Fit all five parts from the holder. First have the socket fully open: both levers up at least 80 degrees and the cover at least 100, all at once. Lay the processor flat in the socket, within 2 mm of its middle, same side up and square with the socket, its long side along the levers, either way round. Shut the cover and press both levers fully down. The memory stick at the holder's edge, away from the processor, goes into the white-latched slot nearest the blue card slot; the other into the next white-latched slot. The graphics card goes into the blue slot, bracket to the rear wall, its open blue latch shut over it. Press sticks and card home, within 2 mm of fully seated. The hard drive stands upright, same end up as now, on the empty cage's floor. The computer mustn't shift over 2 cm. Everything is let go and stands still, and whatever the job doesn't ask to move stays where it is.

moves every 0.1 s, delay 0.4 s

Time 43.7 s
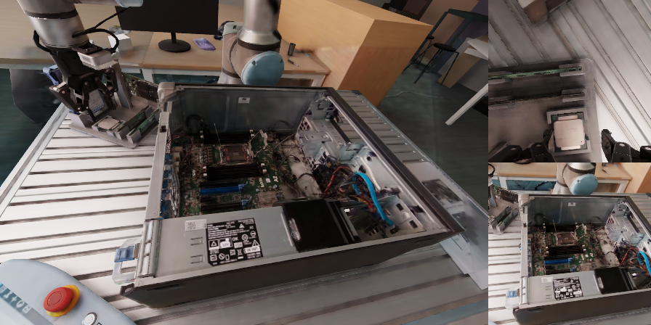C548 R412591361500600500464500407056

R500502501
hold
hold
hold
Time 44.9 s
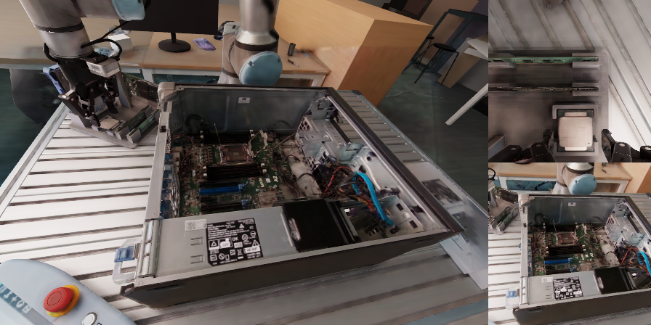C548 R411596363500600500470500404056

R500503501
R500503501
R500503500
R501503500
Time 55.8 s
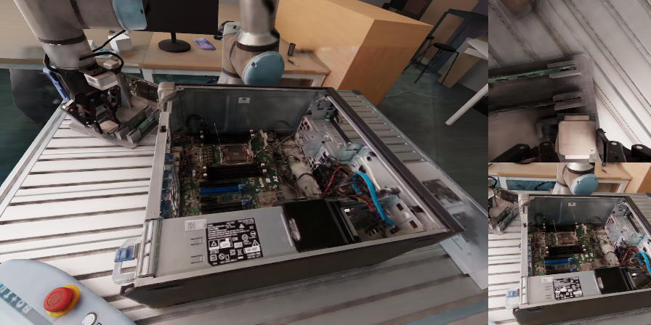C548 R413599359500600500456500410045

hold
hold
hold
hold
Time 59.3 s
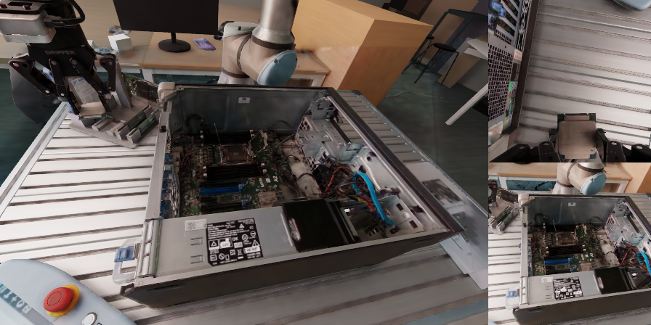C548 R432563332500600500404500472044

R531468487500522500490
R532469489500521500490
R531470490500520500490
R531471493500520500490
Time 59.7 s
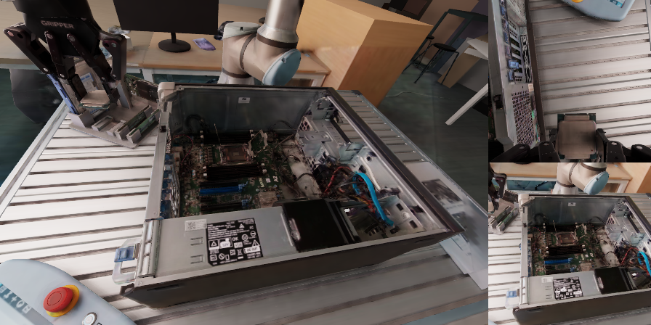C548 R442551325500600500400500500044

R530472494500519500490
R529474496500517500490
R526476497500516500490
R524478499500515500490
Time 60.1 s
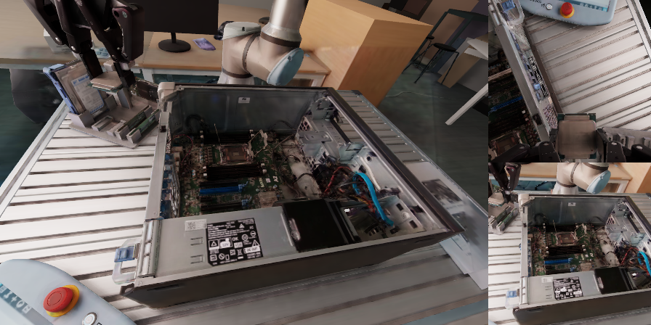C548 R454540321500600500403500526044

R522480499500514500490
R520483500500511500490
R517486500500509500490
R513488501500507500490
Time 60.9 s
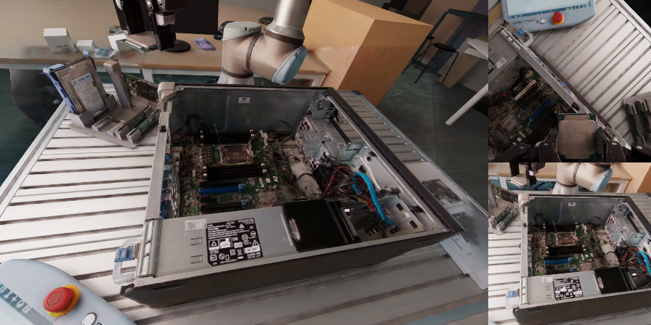C548 R470525320500600500418500557044

hold
hold
hold
R501505500
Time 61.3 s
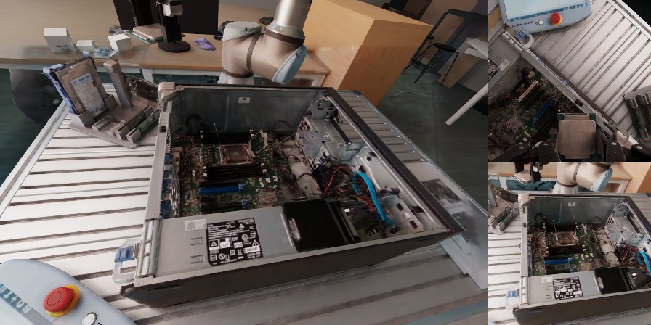C548 R472524320500600500420500560044

R504515500500504500490
R509531499500509500490
R514547500500514500490
R520559503500517500490
R525569508500519500490
R530574514500521500490
R533576520500522500490
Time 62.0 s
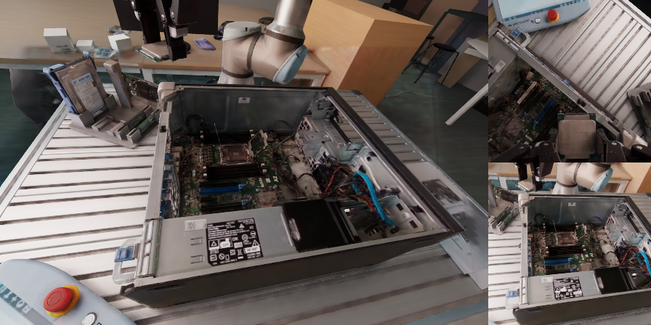C548 R474533320500600500426500567044

R535574526500523500490
R535570531500523500490
R534564535500522500490
R531555535500519500490
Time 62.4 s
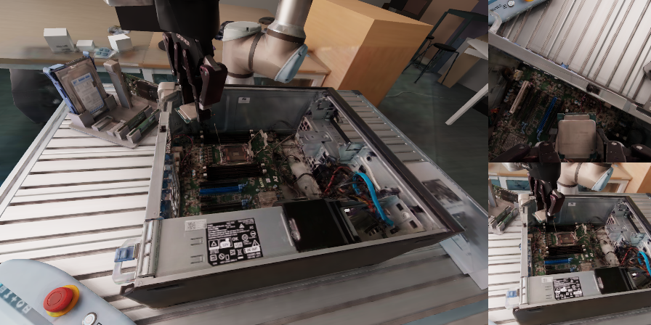C548 R484559324500600500445500584044

R527544533500516500490
R521532526500512500490
R513520518500508500490
R505509508500503500490
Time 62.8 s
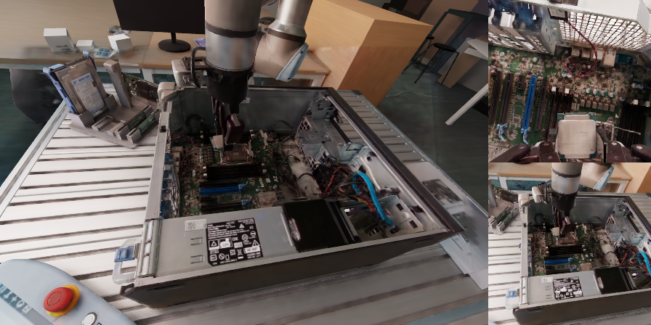C548 R497583336500600500470500596044

R501503503
hold
hold
hold
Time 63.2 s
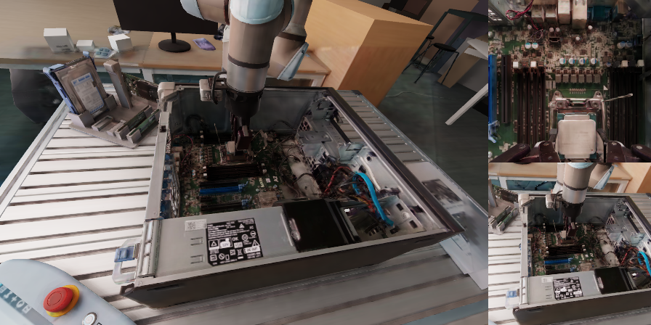C548 R502592343500600500481500598044

R500502500
R500504500
R500505500
R500504500
R500504500
R500504500
R500504501
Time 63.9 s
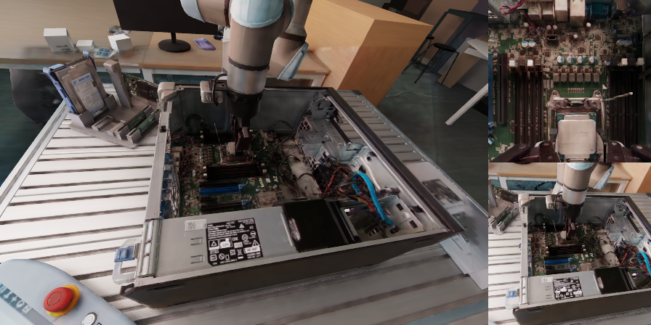C548 R502593343500600500481500598044

R500503500
R500503500
R500503500
R500503500
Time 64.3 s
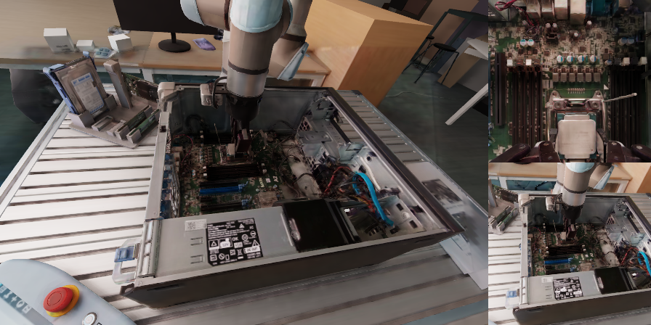C548 R502594343500600500481500598044

R500503501
R500503500
R501503501
R500503500
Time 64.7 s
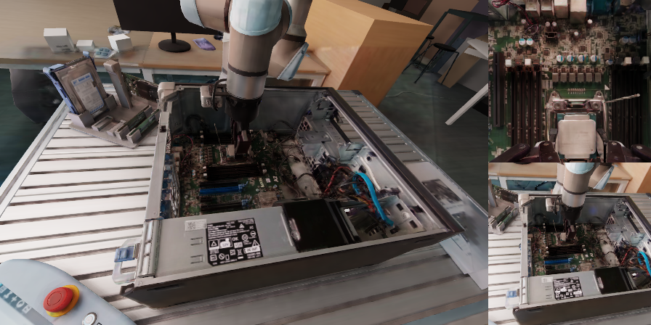C548 R502595343500600500481500598044

R500503500
hold
hold
hold
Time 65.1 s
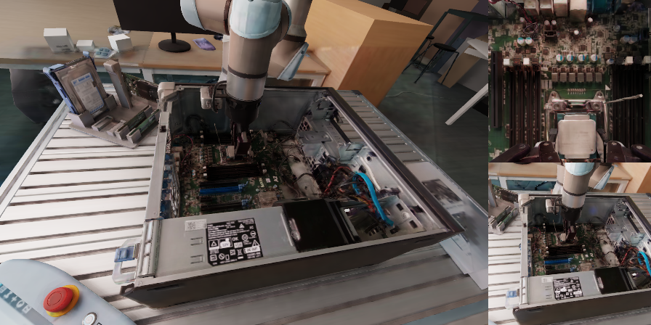C548 R502596343500600500481500598044

hold
hold
hold
hold
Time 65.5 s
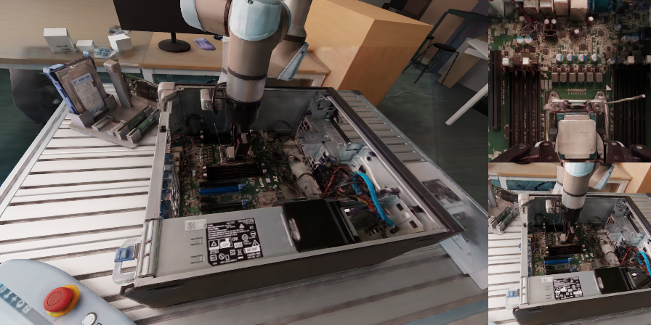C548 R502597343500600500481500598044

R500500500500500500514
R500500500500500500508
R500500500500500500508
hold
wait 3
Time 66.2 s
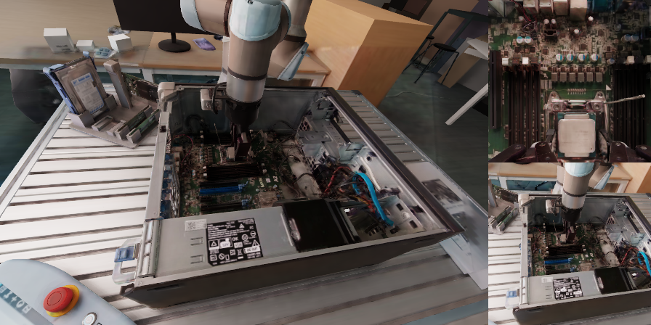C548 R502597343500600500481500598051

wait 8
R501494500
R501488500
R501487499
R503487498
R506487497
R506488497
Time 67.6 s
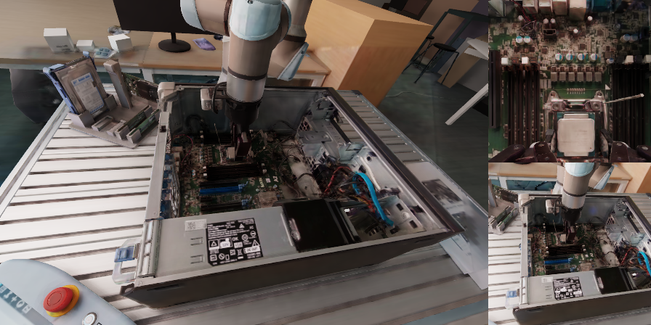C548 R503596344500600501481499598052

R506489497499500500535
R507488497499500500535
R509485496499500500533
R509485496499500500520
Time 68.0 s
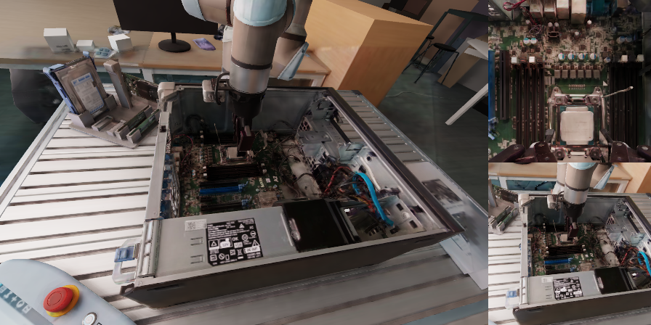C548 R504591343500600501481499598052

R509485496499500500508
R506490497
R507491497
R508491498
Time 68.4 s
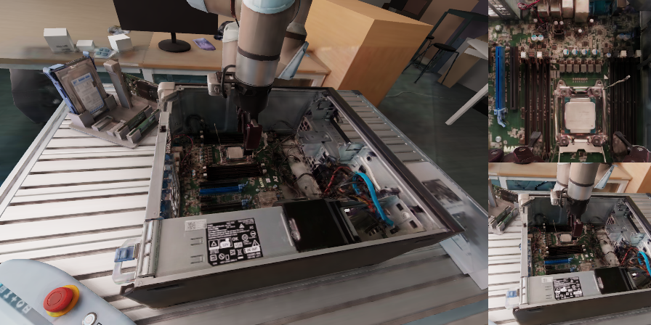C548 R507586342500600500481500598087

R512487497
R512487498499500499500
R509490498
R510494499
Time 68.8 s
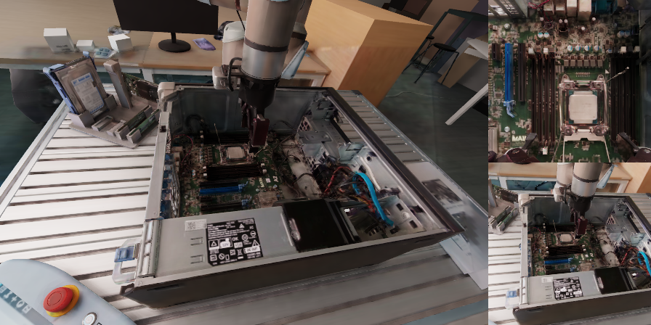C548 R509583341500600499481501598087

R513497500
R516498501
R516498502
R511498501
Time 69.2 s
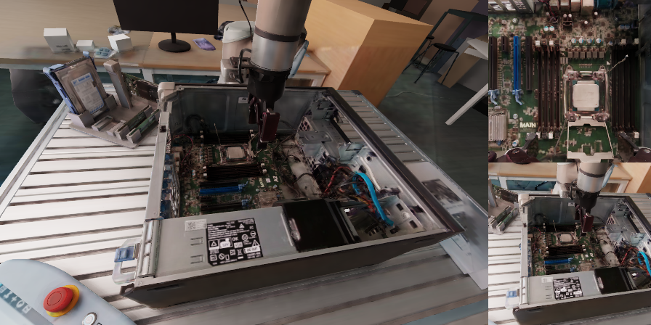C548 R513579341501600499481501598087

R512499501
R513501501
R516502502
R513501502
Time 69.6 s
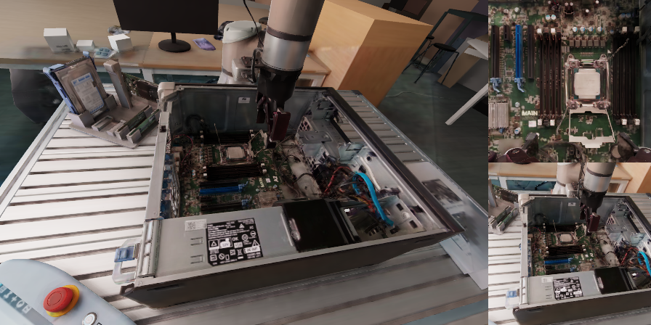C548 R518579341501600499481502598087

R512504503
R512507503
R511509502
R506511501
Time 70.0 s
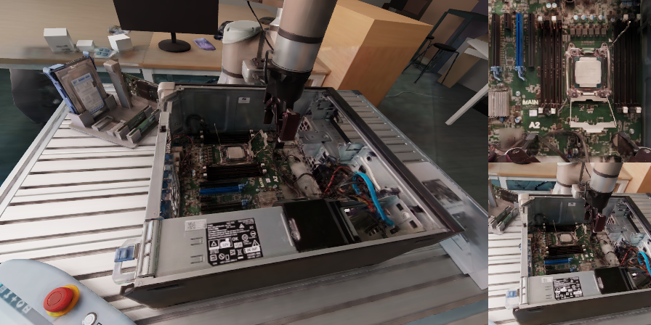C548 R524579342501600498481502598087

R502514500
R500515501
R499515500
R498514500
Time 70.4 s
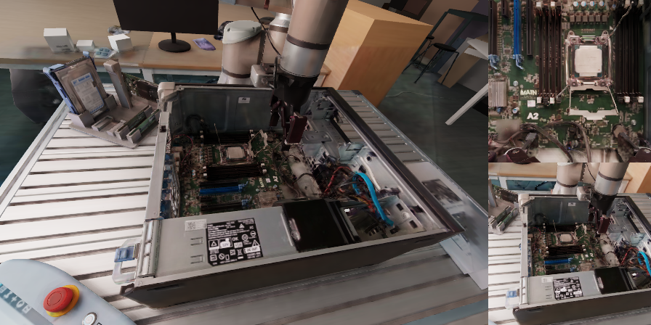C548 R527582343501600498481502598087

R497512499
R496509499
R493504499
R491500499
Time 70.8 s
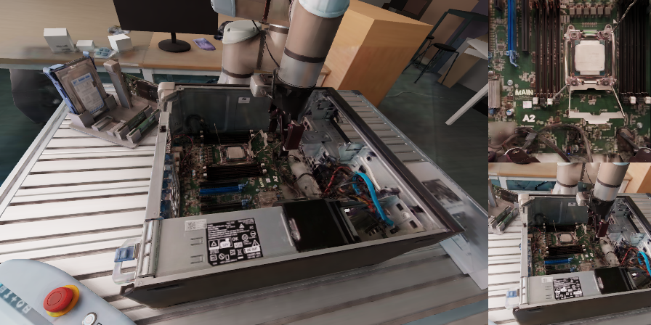C548 R527587343501600498481502598087

R489495498
R488493497
R486491496
R490494497
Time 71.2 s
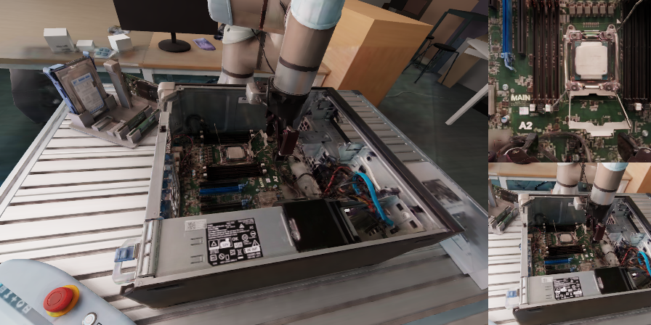C548 R525590342501600499481502598087

R490494498
R489494497
R486491496
R489493497
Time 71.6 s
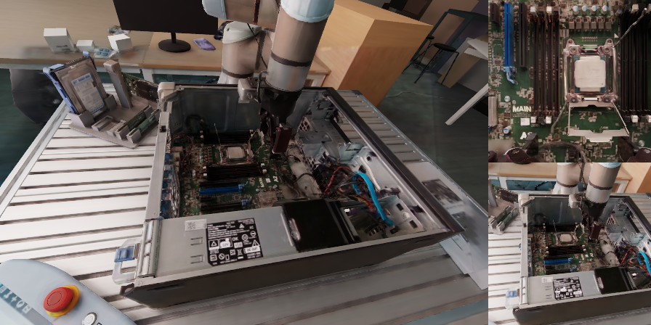C548 R520588342501600499481501598087

R489495497
R487496497
R490497497
R490500497
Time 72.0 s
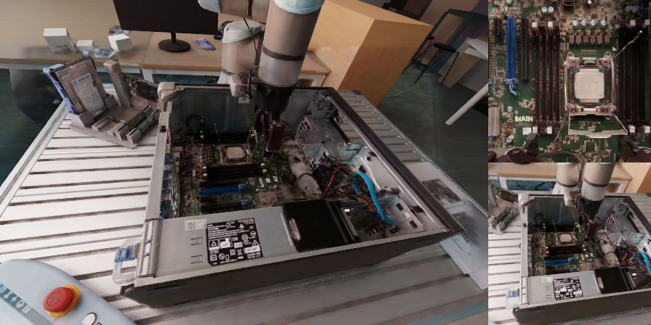C548 R517586341501600499481501598087

R489503497
R485504497
R487506498
R488507497
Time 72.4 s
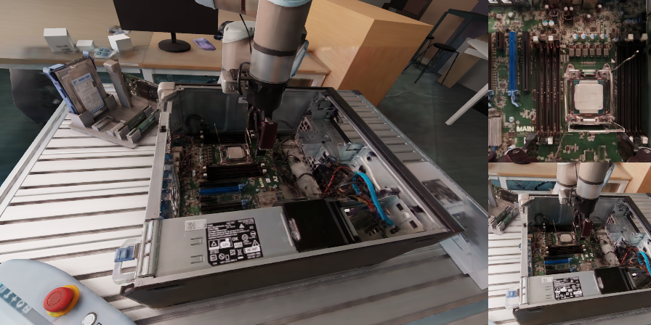C548 R513585340501600499481501598087

R488509497
R489508498
R491509499
R494508499
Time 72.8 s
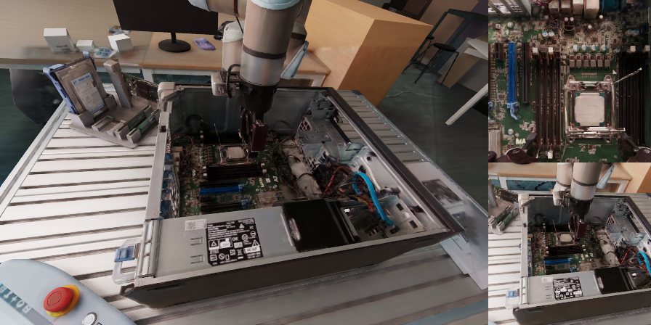C548 R508587339501600498481502598087

R495508499
R495507499
R495507499
R496506499
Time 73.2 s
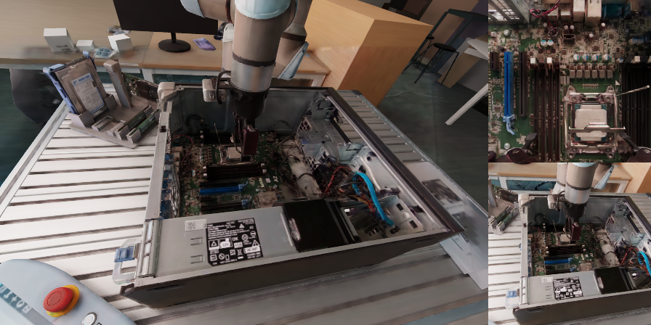C548 R504590338501600498481502598087

R497505499
R498505499
R498505500
R498505500
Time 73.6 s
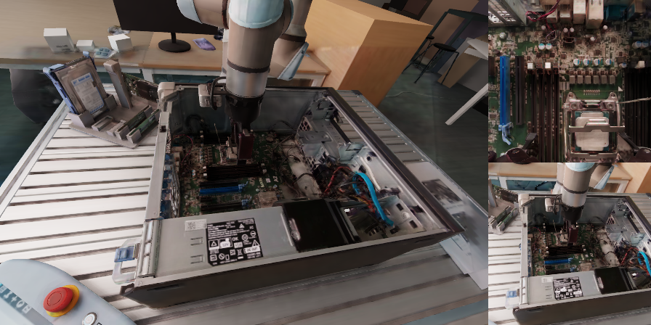C548 R502592338501600498481502598087

R498504500
R498503499
R498503500
R498503500
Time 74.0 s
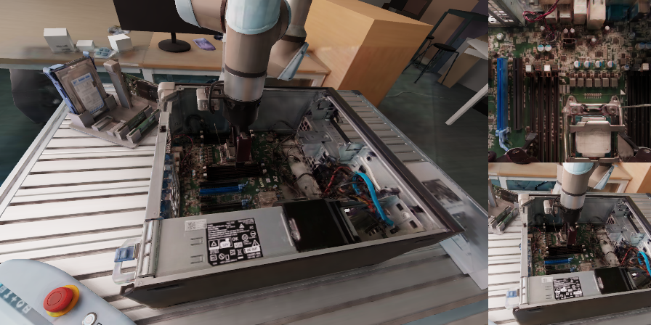C548 R501594338501600498481502598087

R499503500
R499502499
R499502499
R499502500
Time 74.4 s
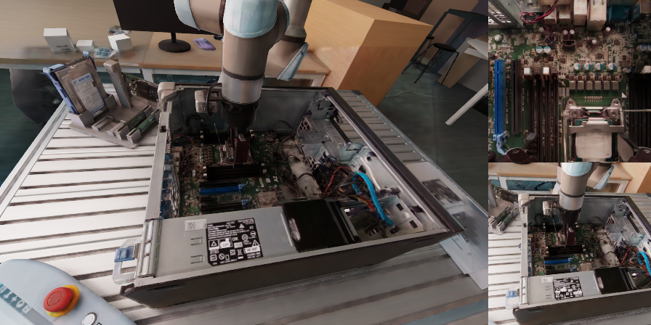C548 R501595338501600498481502598087

R499503500
R499503500
R499503499
R499502500
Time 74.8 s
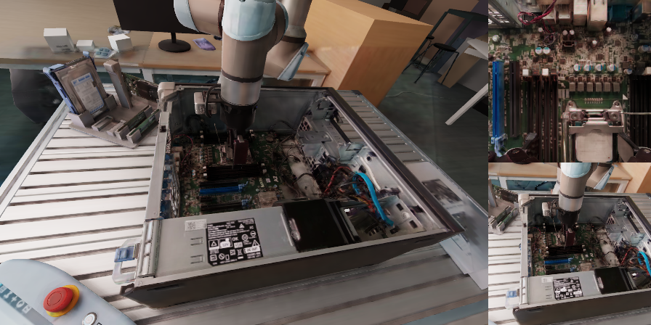C548 R500596338501600499481502598087

R500502500
R500502500
hold
hold
